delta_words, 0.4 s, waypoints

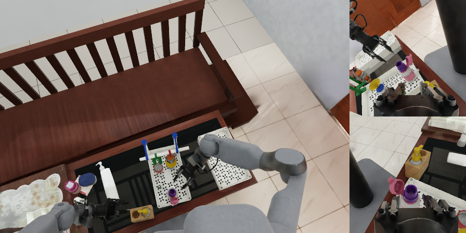R 0 1291 247, -51 71 -48, -69 0 72, 47. L -219 1204 139, 75 63 19, -13 43 -89, 29. Camera 1461, -1 90 44, 100 1 0

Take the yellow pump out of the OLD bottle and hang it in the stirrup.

R right 0 open 1 L left 5 down 41 near 11 tipnear 15 ccw 6 tipleft 1 close 1
